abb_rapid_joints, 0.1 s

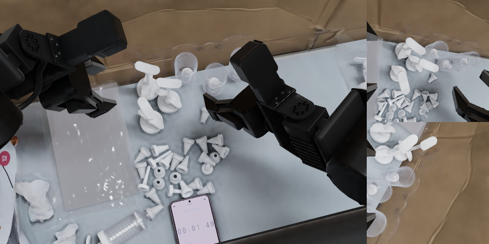R joints 9 -22 23 -130 -23 64 -10, 383 -79 143, 63 33 -70, 48 -88 2, 71. L joints -53 50 -70 -116 22 56 -46, 408 119 193, 4 -42 -91, -100 -9 0, 54. Camera 160 45 921, 22 -5 -97, -22 -98 0
T_ROB_R: MoveAbsJ [9.0,-21.6,23.1,-130.0,-23.0,64.3,-10.0], vmax, fine, tool0;
T_ROB_R: g_MoveTo 70.9;
T_ROB_L: MoveAbsJ [-52.7,50.5,-70.4,-116.0,21.8,55.8,-46.4], vmax, fine, tool0;
T_ROB_L: g_MoveTo 53.6;

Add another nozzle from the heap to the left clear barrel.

T_ROB_R: MoveAbsJ [14.0,-19.5,21.3,-132.1,-22.4,62.7,-13.4], vmax, fine, tool0;
T_ROB_R: g_MoveTo 99.8;
T_ROB_L: g_MoveTo 54.3;
